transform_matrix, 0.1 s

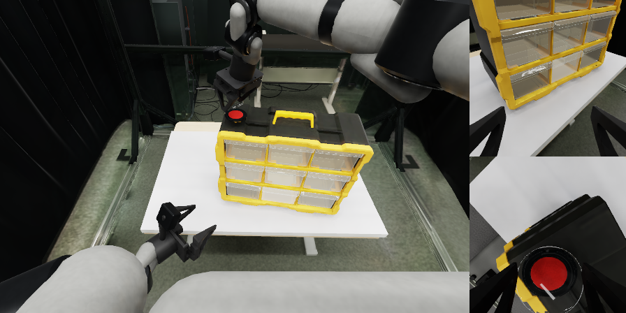R 587 64 367, 15 22 -96, 75 -66 -3, 58. L 357 139 180, 70 -70 -17, -71 -71 1, 78. Camera 64 58 704, 70 0 -72, 0 -100 0
right matrix: 0.644 0.749 0.154 0.587 0.717 -0.661 0.222 0.064 0.268 -0.033 -0.963 0.367; gripper: 0.058
left matrix: 0.126 -0.705 0.698 0.357 -0.116 -0.709 -0.696 0.139 0.985 0.007 -0.171 0.180; gripper: 0.078

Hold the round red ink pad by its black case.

right matrix: 0.638 0.755 0.152 0.592 0.722 -0.655 0.225 0.069 0.269 -0.034 -0.963 0.369; gripper: 0.051
left matrix: 0.123 -0.707 0.696 0.355 -0.120 -0.707 -0.697 0.139 0.985 0.002 -0.172 0.180; gripper: 0.079
